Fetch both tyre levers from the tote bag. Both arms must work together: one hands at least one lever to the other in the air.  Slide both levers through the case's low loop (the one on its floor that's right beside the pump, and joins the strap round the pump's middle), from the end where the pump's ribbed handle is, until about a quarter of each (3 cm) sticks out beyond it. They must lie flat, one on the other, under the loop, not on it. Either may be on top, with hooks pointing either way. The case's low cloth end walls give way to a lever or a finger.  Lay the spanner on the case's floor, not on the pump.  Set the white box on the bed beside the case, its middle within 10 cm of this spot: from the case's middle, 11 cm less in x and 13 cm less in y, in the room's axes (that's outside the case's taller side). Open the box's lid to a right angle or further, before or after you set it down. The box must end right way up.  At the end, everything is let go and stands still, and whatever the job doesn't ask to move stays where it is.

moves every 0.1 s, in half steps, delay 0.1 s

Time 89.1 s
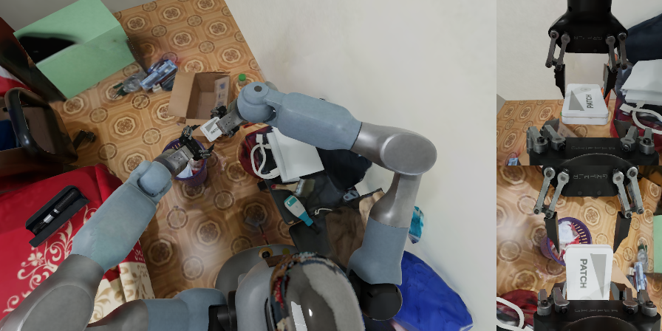C570 R472706364456586525443452566063e588634310 L465704358535558574557549434071e421612228

L499500502500500500480
L500500500498500499488
L500500500499500502488
L500500500499500502488
R501498498505502506490 L498504499494496494490
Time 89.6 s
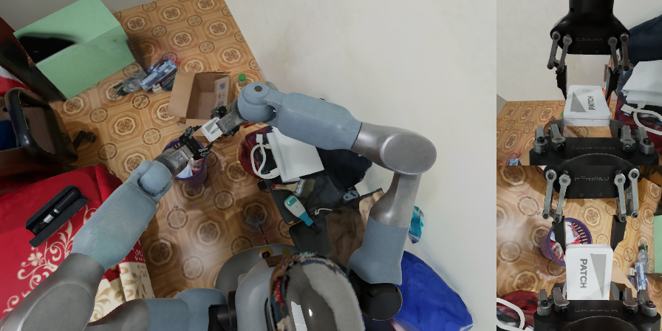C570 R472706364456586525443452566063e590635310 L465703358535557574557549434063e420612228

R503496499507504511490 L497506497488492486490
R505496497512508516490 L497510497484488476490
R506496495513510519490 L497512495480486471490
R508498494514510521490 L500514494478484470490
R508496496514510521490e546502487 L499512496480484471490
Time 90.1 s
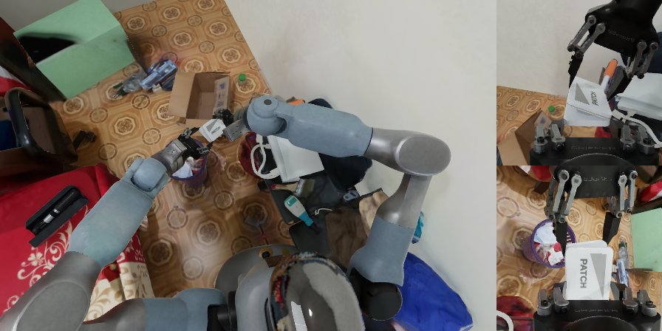C570 R473704364446576537456438564063e599637310 L464705358539560570573526437063e418615229

R508498494515512519490e538496487 L500514494478486470490
R508496494515512519490 L502514494478486470490
R508498494515510519490 L502514492478484470490
R507500492513510519490e527508494 L503516490478484470490
R507498492514510521490e519498491 L503514490478484470490
